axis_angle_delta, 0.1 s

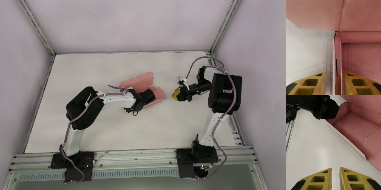R 292 -216 117, -7 87 -49, 91 -14 -38, 7. L 302 28 35, 52 24 -82, 40 -91 -1, 16. Camera -179 -23 900, 53 -3 -85, -4 -100 1

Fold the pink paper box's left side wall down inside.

right position: -0.4 -0.5 -0.6; rotation: 0.39 -0.92 0.10 15.0; gripper: 0.6
left position: 0.0 -0.1 -0.3; rotation: 0.25 0.90 0.35 0.3; gripper: 0.0
